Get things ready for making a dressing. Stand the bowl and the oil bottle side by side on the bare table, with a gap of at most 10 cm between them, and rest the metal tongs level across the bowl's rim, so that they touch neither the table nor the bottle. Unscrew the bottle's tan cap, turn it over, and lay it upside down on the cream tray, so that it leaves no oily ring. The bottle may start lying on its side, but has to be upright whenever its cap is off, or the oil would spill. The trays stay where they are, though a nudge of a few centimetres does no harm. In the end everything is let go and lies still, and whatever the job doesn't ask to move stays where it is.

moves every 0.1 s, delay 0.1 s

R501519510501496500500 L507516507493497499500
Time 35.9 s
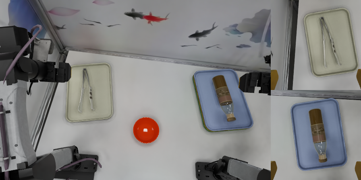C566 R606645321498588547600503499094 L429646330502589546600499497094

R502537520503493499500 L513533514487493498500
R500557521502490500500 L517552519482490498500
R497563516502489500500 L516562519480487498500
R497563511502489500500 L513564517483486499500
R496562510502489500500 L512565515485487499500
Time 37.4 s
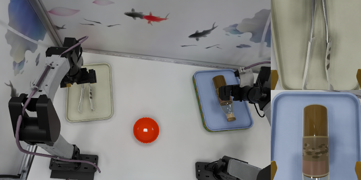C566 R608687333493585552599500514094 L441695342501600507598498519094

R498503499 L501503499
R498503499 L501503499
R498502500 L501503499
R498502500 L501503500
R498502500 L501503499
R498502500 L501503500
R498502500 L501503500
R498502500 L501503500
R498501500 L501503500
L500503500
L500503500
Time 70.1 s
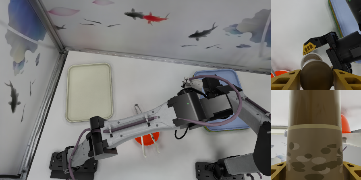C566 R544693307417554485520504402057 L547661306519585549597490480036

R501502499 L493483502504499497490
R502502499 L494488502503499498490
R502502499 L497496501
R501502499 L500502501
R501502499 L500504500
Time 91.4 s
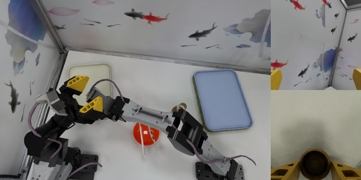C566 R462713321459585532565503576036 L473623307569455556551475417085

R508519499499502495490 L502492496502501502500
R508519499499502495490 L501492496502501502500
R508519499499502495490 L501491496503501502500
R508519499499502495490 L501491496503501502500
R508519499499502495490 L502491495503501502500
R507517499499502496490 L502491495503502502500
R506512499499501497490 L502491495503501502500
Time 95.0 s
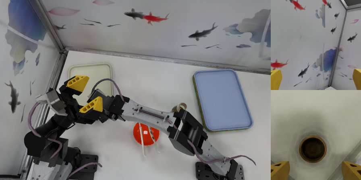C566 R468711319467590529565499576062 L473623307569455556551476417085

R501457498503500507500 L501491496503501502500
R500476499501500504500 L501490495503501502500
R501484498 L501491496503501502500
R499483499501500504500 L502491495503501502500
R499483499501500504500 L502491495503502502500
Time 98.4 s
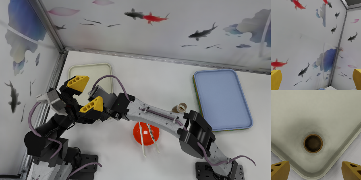C566 R469703318464588531565500576062 L473623307569455556551475418085

done
